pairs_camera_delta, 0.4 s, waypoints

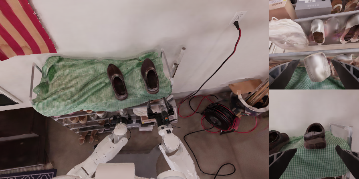R 132 70 977, -19 -84 50, 98 -14 14, 87. L -89 184 1230, -1 -37 93, -100 0 -1, 76. Camera 1237, 1 -46 -89

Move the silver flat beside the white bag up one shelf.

R: position x=+0 y=+0 z=+0 grip=+1 | L: position x=-5 y=+44 z=+35 rotation rx=-2.7 ry=+0.9 rz=+2.0 grip=+1
